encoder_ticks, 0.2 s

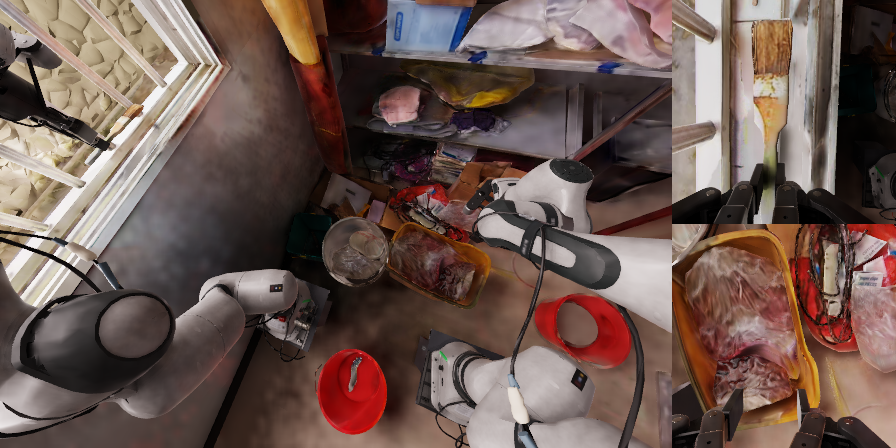R joints 63 -11 -58 -149 -9 140 -53, 420 -254 578, -4 7 -100, 90 -42 -7, 49. L joints 24 -30 23 -98 14 79 48, 194 666 1051, 9 14 -99, 0 -99 -14, 15. Camera 76 -5 1346, 28 27 -92, 34 -93 -17
2766,1921,1392,356,1947,3642,1450,49,2318,1703,2306,936,2202,2946,2591,15

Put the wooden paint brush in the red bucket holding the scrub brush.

2766,1921,1392,356,1947,3642,1450,50,2315,1716,2256,1062,2173,2820,2549,0
